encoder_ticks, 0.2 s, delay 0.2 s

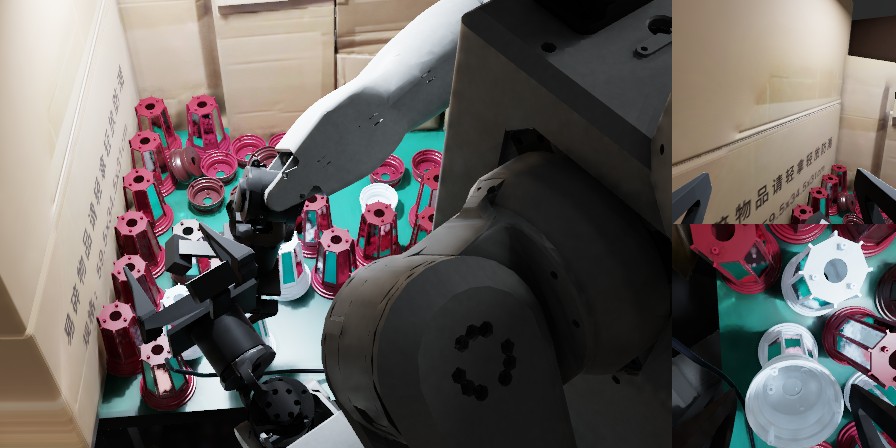R joints -69 -19 106 104 -111 -47 -47, 397 154 134, 13 22 -97, 87 -49 1, 73. L joints -47 4 3 -138 7 -10 -1, 359 245 344, 98 1 20, 0 -100 3, 89. Camera -196 434 1109, 50 -37 -79, -59 -81 0
1260,1837,3249,3230,780,1517,1509,73,1518,2095,2087,474,2126,1939,2042,89

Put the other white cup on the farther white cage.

1230,1804,3250,3262,837,1476,1596,74,1518,2095,2087,474,2126,1939,2042,89
